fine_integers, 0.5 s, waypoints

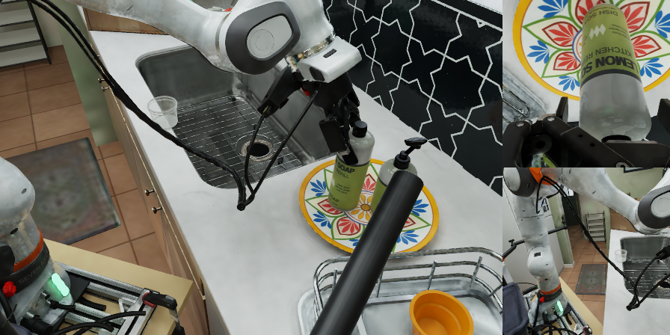R 589 305 411, 50 -2 -86, 3 100 -1, 88. Camera 592 -307 884, -24 71 -67, 95 32 0
58906,30548,41149,316,26119,-159,8820

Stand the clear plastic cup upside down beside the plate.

52377,31068,49234,-579,26044,-596,8820
